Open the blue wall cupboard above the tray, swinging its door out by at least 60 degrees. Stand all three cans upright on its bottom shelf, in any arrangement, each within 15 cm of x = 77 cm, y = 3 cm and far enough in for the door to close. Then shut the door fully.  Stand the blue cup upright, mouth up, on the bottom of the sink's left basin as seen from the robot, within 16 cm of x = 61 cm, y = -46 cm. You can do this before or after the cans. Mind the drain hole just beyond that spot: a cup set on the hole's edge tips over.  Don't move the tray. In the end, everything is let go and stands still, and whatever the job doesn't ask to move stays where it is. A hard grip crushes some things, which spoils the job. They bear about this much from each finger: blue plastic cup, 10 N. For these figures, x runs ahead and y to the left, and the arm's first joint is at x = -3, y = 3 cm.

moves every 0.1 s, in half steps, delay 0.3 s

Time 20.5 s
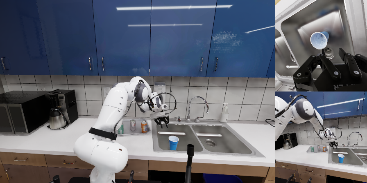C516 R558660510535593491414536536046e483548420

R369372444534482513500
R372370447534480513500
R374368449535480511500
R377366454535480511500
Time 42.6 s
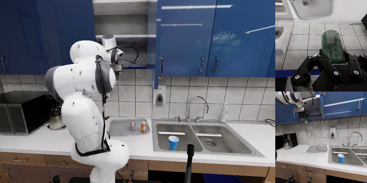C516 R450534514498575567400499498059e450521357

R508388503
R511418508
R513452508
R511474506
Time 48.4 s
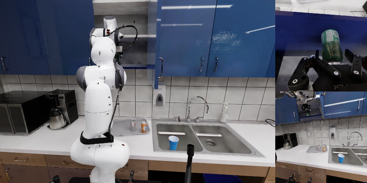C516 R449507538498574567400499497077e455524390

R539638385
R547678426500504498500
R549700457500504500500
R550700479500504500500
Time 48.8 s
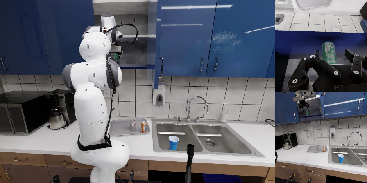C516 R451512519499573568400500499077e452520370

R546692489500504500500
R545680499
R544670506500502500500
R544664519498502502500
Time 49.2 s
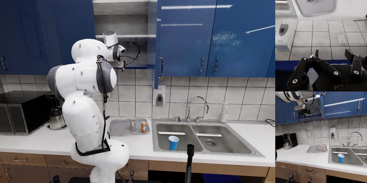C516 R457537516502573568400500503077e451520357

R544660531496502501500
R544656547494502501500
R543656563492502501500
R544656573490502501500
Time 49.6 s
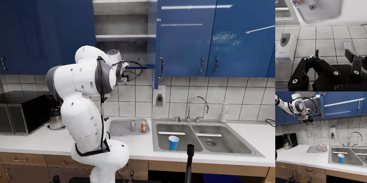C516 R464564517505574568400500507077e451521356

R545656579490502501500
R545658579490502499500
R543660575494504499500
R543662567
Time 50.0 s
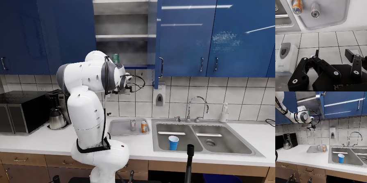C516 R470588522506576565401499511077e453520367

R544664561500506500500
R544668547504506501500
R545670537508506499500
R539662526510506499500
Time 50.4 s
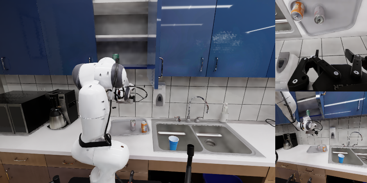C516 R477614531508578563401500513077e458523387

R532652519510506498500
R520616517509504497500
R512584516507502497500
R508546517
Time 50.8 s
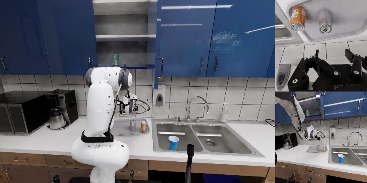C516 R483635533510574566401499516077e463528401

R508520517
R506506517
R504502517
R504502517
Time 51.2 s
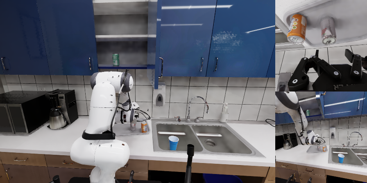C516 R485648532511572569402499517077e463534411

R504504517
R502504514
R502508512
R503510509
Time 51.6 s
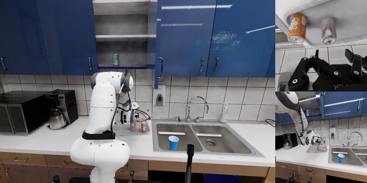C516 R485648533512571569402499517077e463534412

R503510505
R502506502
hold
hold
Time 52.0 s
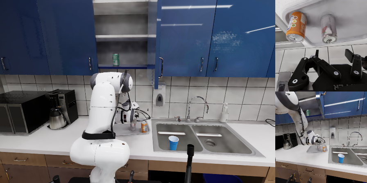C516 R485648535512571569402500517077e463535413

R498498498
R499498496
R499498496
R501498496
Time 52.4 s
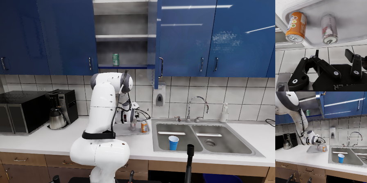C516 R486649535512572568402500518077e463536414

R501498496
R501498496
R501498496
R500508500
R500518502
R501544508
R502572516
R502588525
R503594535
R504586539
R504578541506498499500
R503560537506498499500
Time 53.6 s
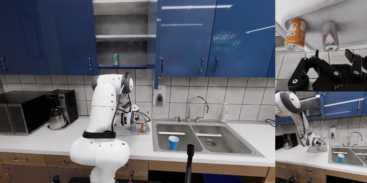C516 R486659535512574566402500518077e463540419

R503548535508498499500
R502532529508500499500
R500524524508500501500
R501514518506500501500
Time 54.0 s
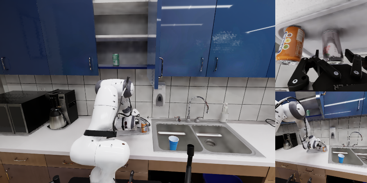C516 R486669538512574566402501517077e464547426

R500508516506500501500
R498502514506500501460
R498502512506500501460
R499502510506500501460
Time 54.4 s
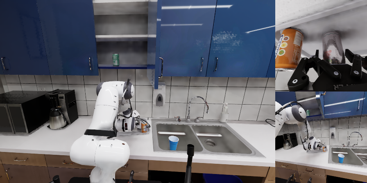C516 R487672539512574566402501518077e464550429

R499502510506500501460
R499490508506500501460
R499476508504500501460
R499436506502498500460
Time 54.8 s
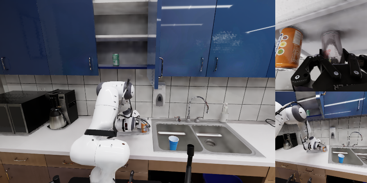C516 R486672540512573567402500518059e464550429

R499398506500498500490
R501350504494500501490
R502316500488500502490
R501296492486498502490
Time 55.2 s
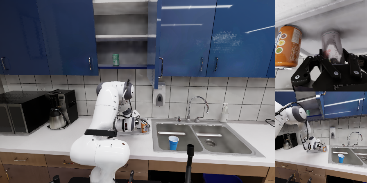C516 R486668542512572568402500518059e464548426

R502288486484498502490
R504296470484496500490
R506304462486496498490
R504314448488496496490
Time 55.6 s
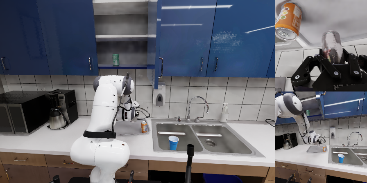C516 R486647545511575566402498519059e464539417

R501320437493496495490
R497326423497496495490
R495330410499496494490
R495336396503496494490
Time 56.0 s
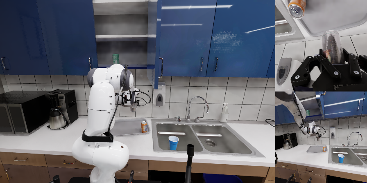C516 R486616542511578562402497520059e463527398

R495342384505496493490
R496344380505496493490
R498344380503498492490
R500340389503498492490
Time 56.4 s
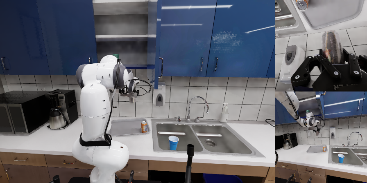C516 R485590534511576564402497520059e458522381

R501338399503498494490
R501334413503498494490
R502330430
R504324448
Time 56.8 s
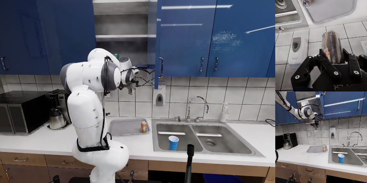C516 R484566521513573567402498521059e453520364

R506322462
R508322475
R511320483
R512332490
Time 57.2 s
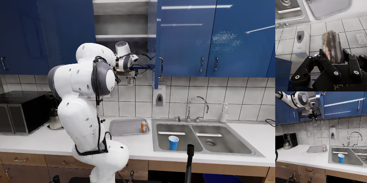C516 R483544514513572568402498521059e450521355

R514346498
R518384505
R521414509497500495490
R523450509497500495490
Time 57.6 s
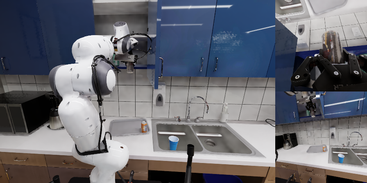C516 R482516509512571569402497520059e451520357

R521474507497500493490
R520486501497500493490
R519492497497500493490
R517490492497502493490
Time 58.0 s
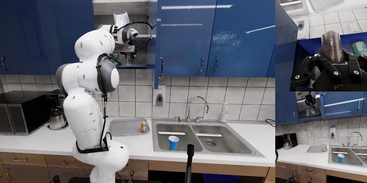C516 R482506511511571569402497519059e453520362

R516490490497502493490
R513492492497500495490
R511494496
R508498499
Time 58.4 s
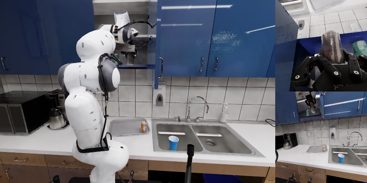C516 R483506511512571569402498519059e453520364

R506500501
hold
hold
hold
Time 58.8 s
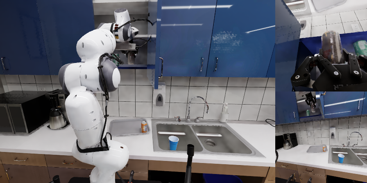C516 R485505510513572568402499520059e453520364

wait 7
R501502510
R503502523
R510504556
R515506589
R522506623
R525506645
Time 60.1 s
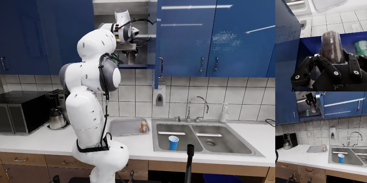C516 R485505512513572568402500519059e455520368

R525502645
R522500637
R514504609
R506508584
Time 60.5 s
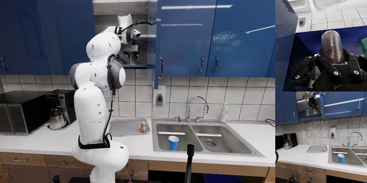C516 R489508527513573567402501519059e458522380

R498510552
R492512529
R490504515
R487500508
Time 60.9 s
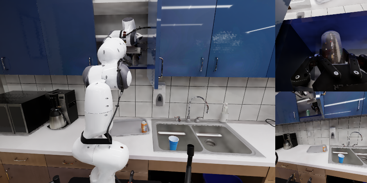C516 R492511540513573567402501518059e462525394

R487500508
R489500508
R489500508
R489500508
R491500509
R493500507
R497500506
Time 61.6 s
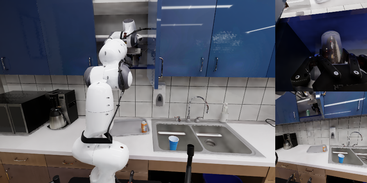C516 R492511541513573567402500518059e463526396

R501500504
R504500503
hold
hold
